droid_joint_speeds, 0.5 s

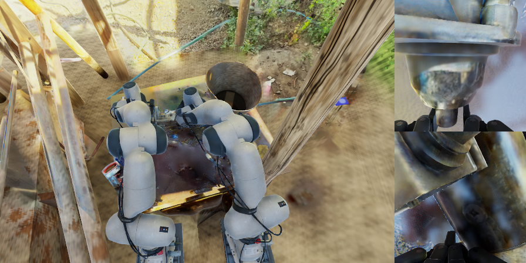R joints 14 40 2 -96 -6 140 -39, 678 -30 64, 10 -2 -100, 86 -51 9, 0. L joints -10 42 21 -89 -18 129 107, 703 293 95, 1 -1 -100, -100 2 -1, 32. Camera -163 3 1209, 56 -4 -83, -10 -99 -3

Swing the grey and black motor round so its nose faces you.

[-0.09, 0.17, 0.09, 0.31, -0.05, -0.15, -0.41, 1.00, -0.11, -0.15, 0.06, -0.24, -0.02, -0.03, -0.44, 0.64]
